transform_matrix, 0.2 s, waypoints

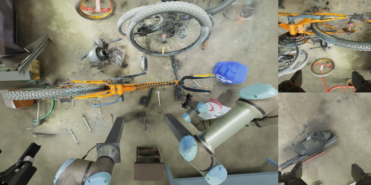R 273 -410 224, 0 -1 -100, -91 43 0, 88. L 369 379 1008, 49 3 -87, -3 100 1, 88. Camera 517 76 1243, -13 -2 -99, -6 -100 3
right matrix: -0.425 -0.905 0.000 0.273 -0.905 0.425 -0.008 -0.410 0.007 -0.003 -1.000 0.224; gripper: 0.088
left matrix: -0.873 -0.034 0.486 0.369 -0.023 0.999 0.028 0.379 -0.486 0.014 -0.874 1.008; gripper: 0.088

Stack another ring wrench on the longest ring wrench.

right matrix: -0.463 -0.886 0.000 0.268 -0.886 0.463 0.002 -0.420 -0.002 0.001 -1.000 0.222
